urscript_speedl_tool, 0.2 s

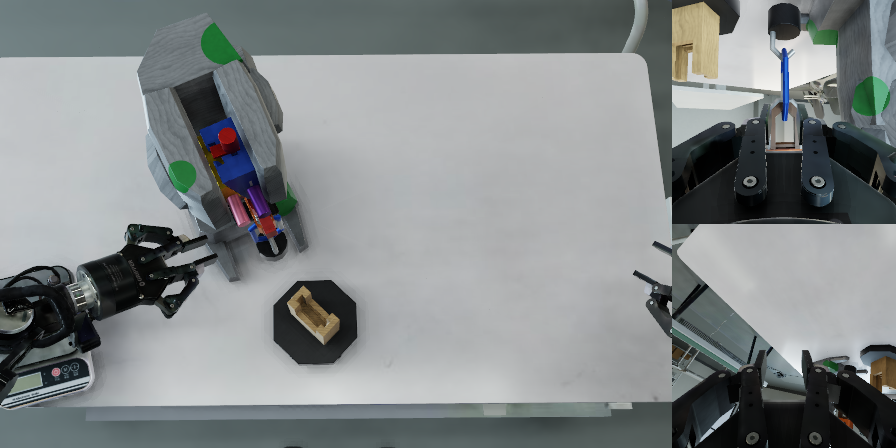R 399 915 212, -38 74 56, -52 33 -79, 39. L -183 999 248, 76 47 44, -50 0 87, 26. Camera 1183, 0 96 28, 100 0 0

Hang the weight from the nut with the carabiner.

halt
